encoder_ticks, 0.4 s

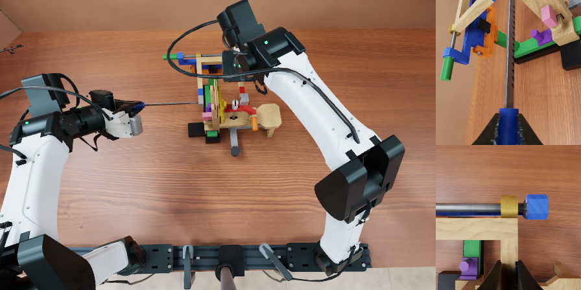R joints 29 118 114 -59 10 24, 454 -30 204, 48 6 -87, 6 -100 -4, 12. L joints 16 83 60 -37 52 109, 351 220 209, 53 -66 -54, -72 -2 -69, 13. Camera 62 30 787, 31 0 -95, -1 -100 0
2384,3388,3348,1377,2165,2319,12,2234,2992,2734,1624,2634,3285,13

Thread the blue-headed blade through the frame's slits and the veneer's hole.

2384,3389,3350,1375,2166,2321,0,2222,2984,2732,1645,2621,3261,0
